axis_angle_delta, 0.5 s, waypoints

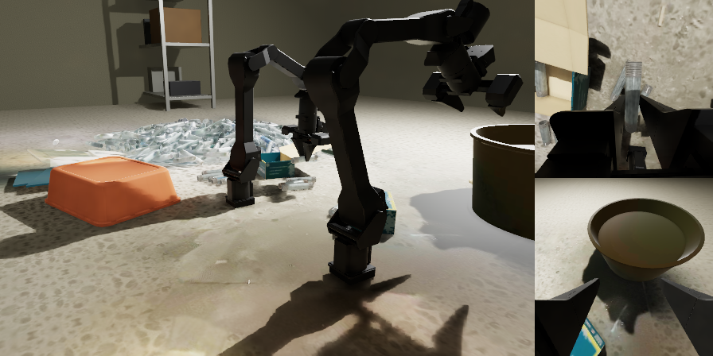R 351 -222 289, 76 1 -65, 2 -100 0, 86. L 264 286 93, -1 6 -100, 9 -99 -6, 17. Camera -483 -732 389, 49 82 -28, 86 -51 0

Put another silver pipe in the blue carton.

right position: 0.0 0.0 0.0
left position: -1.0 14.1 2.3; rotation: 0.50 0.01 -0.87 16.9; gripper: 1.1
